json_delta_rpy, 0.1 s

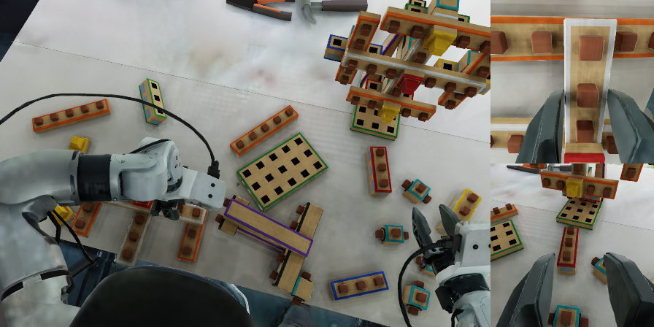R 296 -278 142, 90 29 -32, 30 -95 -1, 39. L 230 130 48, -16 -3 -99, -99 -5 16, 31. Camera 90 -33 687, 37 9 -92, 24 -97 0

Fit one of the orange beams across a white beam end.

{"left": {"position": {"x": -1.2, "y": 0.9, "z": -1.8}, "rotation": {"roll": -2.2, "pitch": -2.3, "yaw": 0.1}, "grip": 0.00}}
